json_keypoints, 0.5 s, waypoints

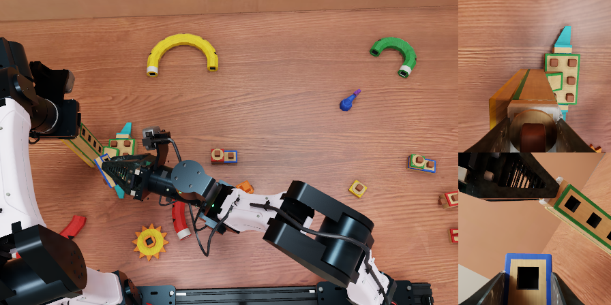R 257 256 194, 32 95 1, 53 -17 -83, 31. L 334 342 210, 24 -2 -97, -2 -100 2, 30. Camera 19 24 908, 34 1 -94, -2 -100 -1
{"right": {"points": [218.8, 142.6, 192.9, 243.9, 260.5, 215.5, 270.5, 252.1, 173.3]}, "left": {"points": [305.5, 344.9, 326.2, 333.7, 317.1, 210.2, 334.7, 367.4, 209.3]}}

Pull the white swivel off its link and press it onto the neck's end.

{"right": {"points": [218.8, 142.6, 193.0, 251.9, 258.0, 202.8, 262.4, 254.6, 186.2]}, "left": {"points": [300.6, 342.4, 323.8, 329.1, 329.8, 207.5, 329.5, 349.8, 207.2]}}
